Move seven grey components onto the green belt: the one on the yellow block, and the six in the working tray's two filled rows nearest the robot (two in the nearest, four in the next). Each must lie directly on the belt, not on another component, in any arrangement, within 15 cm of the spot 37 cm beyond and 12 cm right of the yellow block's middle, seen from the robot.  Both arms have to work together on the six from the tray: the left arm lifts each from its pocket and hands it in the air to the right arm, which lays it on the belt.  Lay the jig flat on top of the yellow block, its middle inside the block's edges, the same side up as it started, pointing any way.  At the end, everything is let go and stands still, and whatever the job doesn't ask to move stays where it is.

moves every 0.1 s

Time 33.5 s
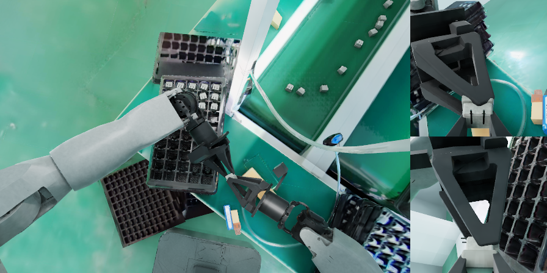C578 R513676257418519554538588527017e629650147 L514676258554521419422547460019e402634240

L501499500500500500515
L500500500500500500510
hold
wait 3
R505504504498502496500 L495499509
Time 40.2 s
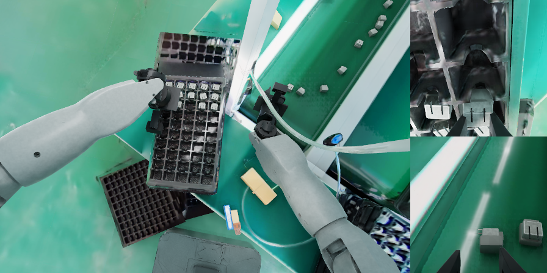C578 R557726337529545584594503466029e582659200 L467701317503599516402500519017e387617240

R467489457486497514500 L498463507
R470485452487495516500 L510460494496497498500
R473481452489494516500 L520460482491494497500
R476479452492493515500 L532467472487494494500
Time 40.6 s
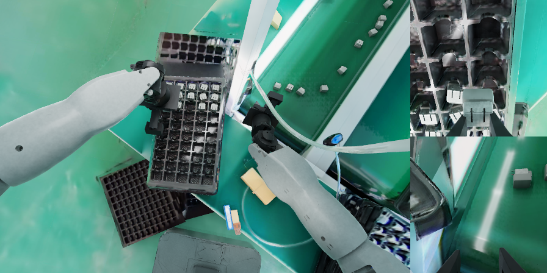C578 R543718320510563577594520471029e595660190 L470691310504600505401503512017e386614241

R476478452493493515500 L537473468484494493500
R476476451493492516515 L537479468482494492500
R478475451494491516515 L536481470483495492500
R481473452496491516508 L531483474483496492500
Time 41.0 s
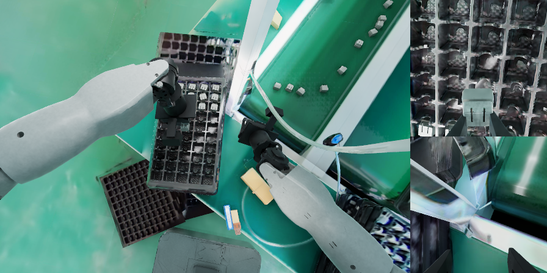C578 R532707302485569571590540480043e607659178 L484686294516596477401516501017e390613243

R483473452497491517500 L528484476482496492500
R484473451498490517500 L526485478482496491500
R485473450499489517500 L526487478483496490500
R489474451501489517500 L524489478482497490500
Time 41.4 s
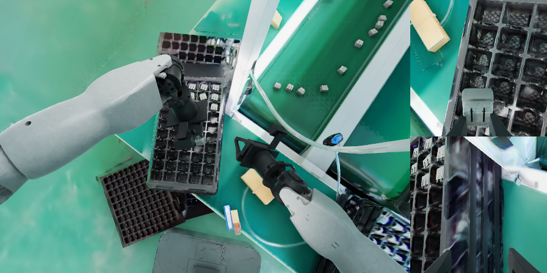C578 R523693284457562566578562493043e618656166 L494682284530583454405528489017e393615244

R492475452503489517500 L522491477482498490500
R496478453504490516500 L522490479482498489500
R498480455504490516500 L522490479482499489500
R501481458505490515500 L521491480482499489500
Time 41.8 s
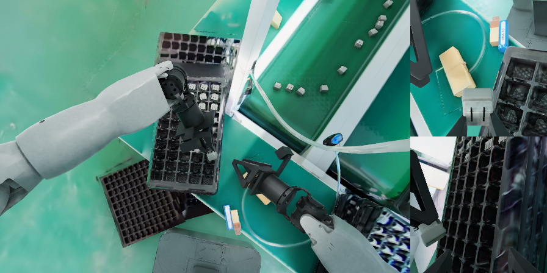C578 R519681267433542561559580510043e627651153 L502679273542562434410537477017e396620244

R503483461507491515500 L520491480483499488500
R505488467507492512500 L519491480483499487500
R506493472506494509500 L518491481484500488500e510523493
R507496481504496506500 L517492483486500489500e510523493
